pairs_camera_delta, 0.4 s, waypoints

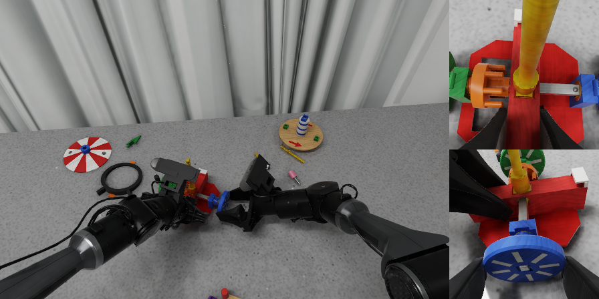R 8 125 717, -83 17 52, 35 -56 75, 59. L -84 120 716, 24 6 97, 93 27 -25, 22. Camera 654, 0 -66 -75

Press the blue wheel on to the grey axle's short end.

R: position x=-10 y=-3 z=+1 rotation rx=-0.4 ry=+0.0 rz=+0.5 grip=-41 | L: position x=+6 y=+0 z=-2 rotation rx=-0.1 ry=+0.0 rz=-0.2 grip=-22
